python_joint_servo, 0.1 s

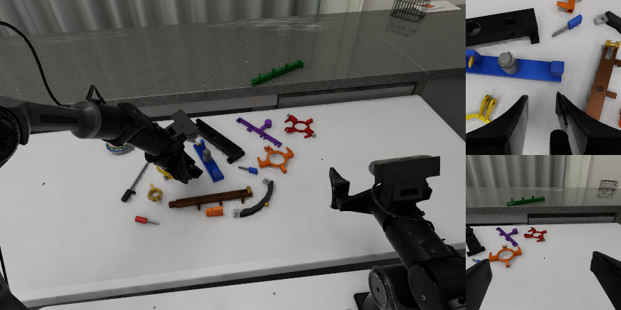R joints 1 1 1 -2 12 3, 185 -280 168, 98 2 -20, 2 -100 2, 100. L joints -30 104 -61 -51 27 77, 342 34 54, 28 -52 -81, -90 -44 -3, 30. Camera -172 -31 582, 72 -4 -70, -9 -99 -4
right.servo_j([0.026, 0.014, 0.025, -0.042, 0.206, 0.048])
right.gripper.move(0.100)
left.servo_j([-0.521, 1.823, -1.061, -0.893, 0.474, 1.336])
left.gripper.move(0.030)

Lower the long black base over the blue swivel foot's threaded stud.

left.servo_j([-0.537, 1.827, -1.118, -0.913, 0.567, 1.363])
left.gripper.move(0.029)
